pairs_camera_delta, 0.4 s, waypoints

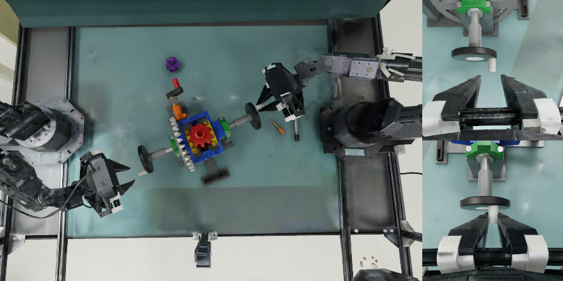R 142 -98 703, -57 36 74, -39 -91 14, 12. L -217 92 654, 52 -11 85, 39 91 -12, 30. Camera 797, 2 -16 -99

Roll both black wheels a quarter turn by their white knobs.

R: position x=+0 y=+0 z=+0 rotation rx=+0.0 ry=+0.1 rz=+0.0 grip=-2 | L: position x=+24 y=-2 z=+39 rotation rx=-0.5 ry=+0.5 rz=-0.1 grip=-1
